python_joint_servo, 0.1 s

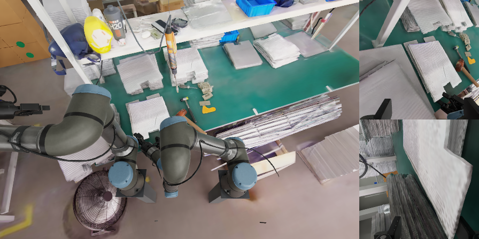R joints 5 -140 -123 58 45 118, 270 302 68, 66 68 -32, -33 -12 -94, 68. L joints 2 -91 -79 -136 62 99, 246 647 422, 50 -51 -70, -12 -84 54, 87. Camera -192 -1 1055, 52 2 -85, 1 -100 -1
right.servo_j([0.088, -2.452, -2.154, 1.016, 0.778, 2.053])
right.gripper.move(0.068)
left.servo_j([0.035, -1.584, -1.386, -2.376, 1.089, 1.731])
left.gripper.move(0.087)

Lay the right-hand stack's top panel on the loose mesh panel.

right.servo_j([0.090, -2.421, -2.203, 1.011, 0.818, 2.090])
right.gripper.move(0.088)
